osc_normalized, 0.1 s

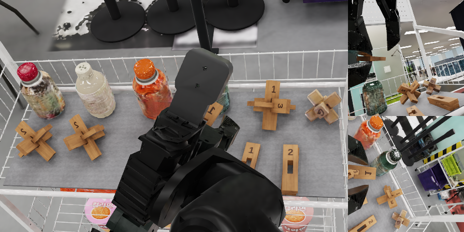R 550 -90 174, 77 -8 -64, -34 -90 -29, 36. L 513 -57 145, 88 -46 11, 22 19 -96, 8. Camera 151 -202 733, 56 24 -79, 14 -97 -19

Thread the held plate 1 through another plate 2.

[-0.032, -0.051, -0.013, -0.037, -0.003, 0.023, 0.25, 0.005, 0.034, 0.015, -0.012, -0.021, -0.036, 1.00]
